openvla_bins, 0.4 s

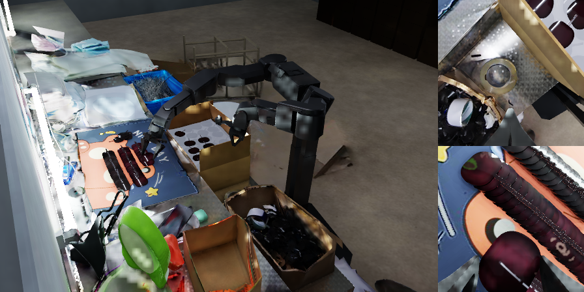R -322 40 1805, -37 93 8, -91 -37 19, 55. L 65 -9 1691, -21 77 60, 26 -55 79, 0. Camera 1116, 0 -83 -56

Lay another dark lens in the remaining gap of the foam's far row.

166 58 127 126 140 127 135 128 128 128 128 128 128 0
